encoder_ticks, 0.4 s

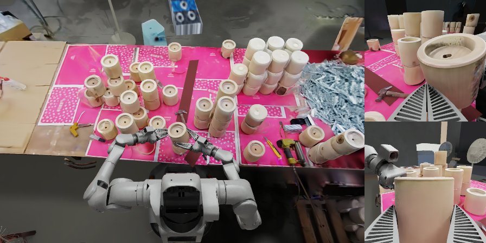R joints -94 -20 -4 -108 7 -1 45, 438 -6 253, 55 80 -24, 82 -57 -1, 117. L joints 74 42 15 -93 -21 1 -52, 481 73 233, 36 -84 -39, -92 -39 -2, 0. Camera -133 3 1525, 47 -1 -88, -2 -100 0
973,1821,1998,822,2128,2034,2556,117,2894,2530,2222,990,1808,2063,1462,0

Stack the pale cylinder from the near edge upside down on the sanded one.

986,1788,1978,864,1991,2234,2512,114,2894,2527,2225,987,1803,2066,1455,0
